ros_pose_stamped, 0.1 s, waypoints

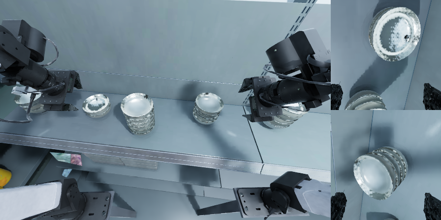R 249 -229 216, 53 5 -85, -84 -7 -53, 80. L 294 337 198, 40 -4 -92, 92 -4 40, 80. Camera -35 44 527, 64 -3 -77, -3 -100 2
right_pose: {position: {x: 0.2494, y: -0.2291, z: 0.2159}, orientation: {x: -0.708, y: 0.649, z: -0.187, w: 0.206}}
right_gripper: {position: 0.0796}
left_pose: {position: {x: 0.2942, y: 0.3374, z: 0.1976}, orientation: {x: 0.709, y: 0.675, z: 0.132, w: 0.157}}
left_gripper: {position: 0.0795}

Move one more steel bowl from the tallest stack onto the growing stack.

right_pose: {position: {x: 0.2304, y: -0.3045, z: 0.2062}, orientation: {x: -0.670, y: 0.699, z: -0.181, w: 0.173}}
right_gripper: {position: 0.0798}
left_pose: {position: {x: 0.2542, y: 0.2765, z: 0.2077}, orientation: {x: 0.742, y: 0.645, z: 0.117, w: 0.139}}
left_gripper: {position: 0.0796}
